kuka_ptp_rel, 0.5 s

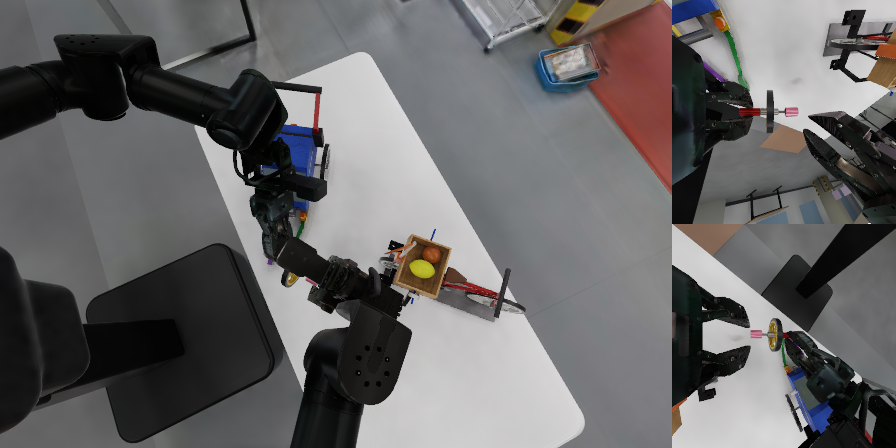R joints -80 -42 87 -93 -11 11 77, 442 -99 191, -21 28 -94, 80 60 0, 37. L joints -59 32 -63 -86 67 71 -34, 377 -9 133, -27 -68 -68, -68 -37 64, 16. Camera 449 -166 899, 10 22 -97, 91 -42 0

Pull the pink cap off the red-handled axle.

R: GRIP(38.1)
L: PTP_REL {A1 -0.22, A2 -0.07, A3 -0.25, A4 0.20, A5 0.28, A6 -0.14, A7 0.10}
L: GRIP(0.0)
